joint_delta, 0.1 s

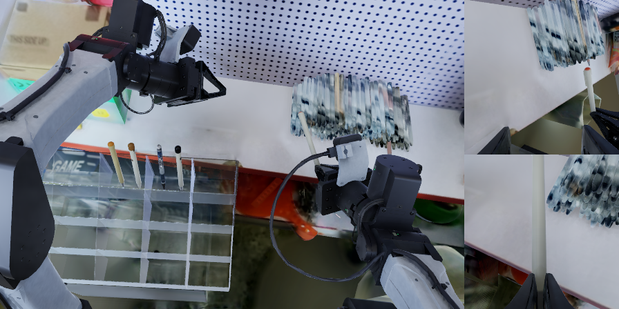R joints -6 55 17 0 -21 -11, 286 -200 86, 77 28 -58, 30 -95 -6, 8. L joints -14 105 83 -35 44 -14, 406 15 167, 23 -76 -61, -31 -65 69, 49. Camera -2 1 701, 46 -4 -89, -1 -100 4

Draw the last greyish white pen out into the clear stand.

R570570488649514530492 L497552551492553455501
